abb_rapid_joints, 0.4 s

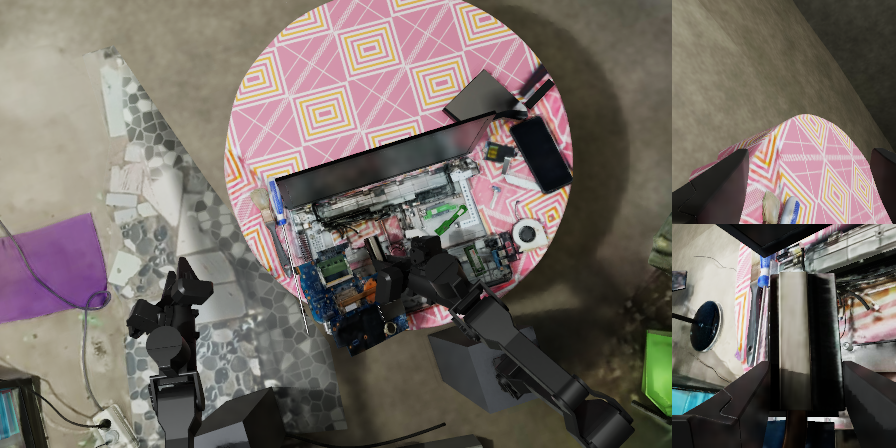R joints 26 65 32 -3 -15 44, 282 -121 126, 58 58 -57, 7 -74 -67, 27. L joints -11 67 39 6 -1 -57, 378 240 199, 91 -16 -37, 21 -59 78, 54. Camera 227 -12 1511, 11 -3 -99, -31 -95 0
T_ROB_R: MoveAbsJ [26.1,65.3,32.2,-3.2,-15.3,44.3], vmax, fine, tool0;
T_ROB_R: g_MoveTo 27.2;
T_ROB_L: MoveAbsJ [-10.8,66.9,38.9,6.2,-0.6,-57.1], vmax, fine, tool0;
T_ROB_L: g_MoveTo 53.6;

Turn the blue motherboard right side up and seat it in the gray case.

T_ROB_R: MoveAbsJ [21.6,69.4,37.2,-15.9,-4.6,25.3], vmax, fine, tool0;
T_ROB_R: g_MoveTo 0.0;
T_ROB_L: MoveAbsJ [-11.1,67.0,38.9,6.0,-0.5,-56.7], vmax, fine, tool0;
T_ROB_L: g_MoveTo 54.4;
